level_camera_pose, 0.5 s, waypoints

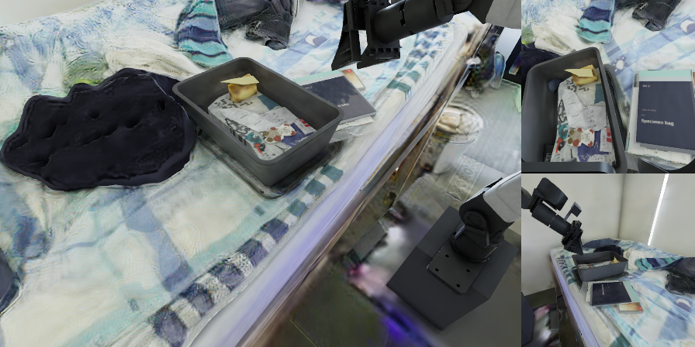R 178 352 581, -51 63 59, 85 24 47, 68. Camera 612, 0 76 65, 100 0 0
R544588395449563559585524547068

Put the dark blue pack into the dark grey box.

R546599404450565557583554511061
